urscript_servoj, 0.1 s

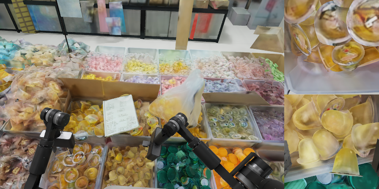R joints -47 90 43 -78 33 90 -32, 523 -12 92, 19 26 -95, 97 -17 14, 64. L joints -111 -90 104 -109 -6 130 -15, 483 430 114, 0 1 -100, -3 -100 -1, 80. Camera -20 24 1006, 73 2 -68, 5 -100 3
servoj([-0.8131, 1.5792, 0.7592, -1.3643, 0.5824, 1.5674, -0.5668]) # right
rq_move(50) # right
servoj([-1.9301, -1.5666, 1.8070, -1.9075, -0.0989, 2.2629, -0.2607]) # left
rq_move(0) # left

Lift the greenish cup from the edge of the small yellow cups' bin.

servoj([-0.8157, 1.4856, 0.7706, -1.4414, 0.5860, 1.6200, -0.5237]) # right
rq_move(54) # right
